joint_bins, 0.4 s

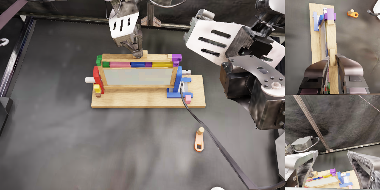R joints 10 -9 15 -67 88 115, 151 -136 353, 90 14 -41, 1 -95 -30, 64. L joints 30 18 -12 -21 73 23, 178 11 203, -23 -31 -92, -96 -8 27, 11. Camera -168 -42 699, 42 5 -90, 11 -99 -1

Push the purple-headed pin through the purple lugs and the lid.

128 128 128 128 128 128 227 120 123 133 148 119 121 0
